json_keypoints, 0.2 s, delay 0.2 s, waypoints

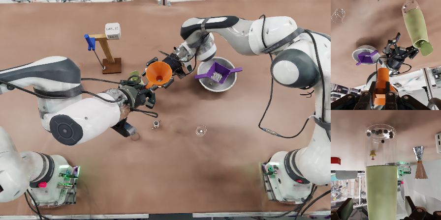R 372 89 148, -56 80 -23, -82 -57 0, 84. L 233 66 391, 58 -41 -70, 57 82 -1, 16. Camera -82 9 1055, 33 0 -94, -1 -100 -1
{"right": {"points": [439.4, -6.6, 175.3, 415.2, 119.1, 148.3, 329.8, 59.5, 148.3]}, "left": {"points": [163.2, 115.1, 475.1, 242.9, 80.4, 390.5, 222.5, 51.1, 390.8]}}

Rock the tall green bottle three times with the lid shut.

{"right": {"points": [440.0, -6.4, 176.1, 415.4, 119.1, 148.7, 330.1, 59.1, 148.6]}, "left": {"points": [131.6, 59.6, 456.9, 205.2, 15.8, 372.3, 193.1, -0.2, 372.4]}}
